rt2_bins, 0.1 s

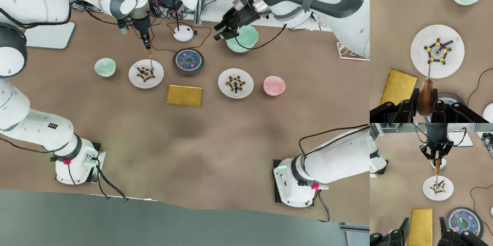R 452 -86 419, -2 71 -71, 100 2 0, 49. L 485 223 289, 3 -4 -100, 94 35 1, 24. Camera -230 -12 1044, 40 3 -92, 9 -100 1

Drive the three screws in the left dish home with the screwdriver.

0 128 128 128 128 128 128 115 127 128 127 128 128 128 255
